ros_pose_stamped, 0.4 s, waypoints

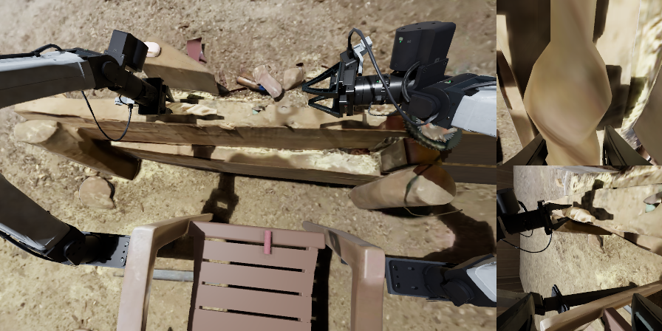R 378 -106 192, 19 90 -38, 13 -41 -90, 65. L 429 299 52, 31 -20 -93, 94 -3 33, 34. Camera 60 1 564, 34 6 -94, 8 -100 -4
right_pose: {position: {x: 0.3777, y: -0.1059, z: 0.1915}, orientation: {x: -0.832, y: -0.001, z: -0.117, w: 0.543}}
right_gripper: {position: 0.0645}
left_pose: {position: {x: 0.4290, y: 0.2986, z: 0.0516}, orientation: {x: 0.716, y: 0.672, z: 0.049, w: 0.182}}
left_gripper: {position: 0.0343}

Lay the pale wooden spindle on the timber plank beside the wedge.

right_pose: {position: {x: 0.3777, y: -0.1059, z: 0.1915}, orientation: {x: -0.832, y: 0.000, z: -0.116, w: 0.543}}
right_gripper: {position: 0.0660}
left_pose: {position: {x: 0.4387, y: 0.3047, z: 0.0255}, orientation: {x: 0.707, y: 0.678, z: 0.067, w: 0.188}}
left_gripper: {position: 0.0198}
